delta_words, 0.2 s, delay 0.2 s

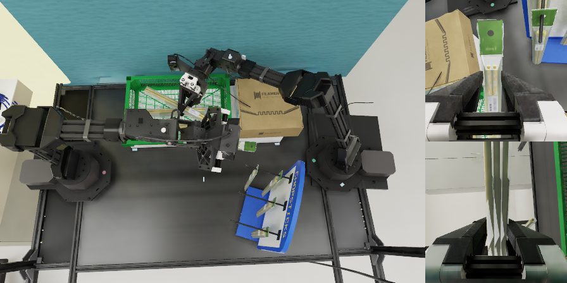R -97 799 375, -48 13 -86, 7 99 11, 16. L 58 712 238, 69 71 8, -16 26 -95, 21. Camera 1032, 0 95 33, 100 0 0

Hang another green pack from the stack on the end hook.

R right 0 tipaway 0 close 5 L right 7 up 26 near 9 tipnear 4 ccw 1 tipright 19 close 21
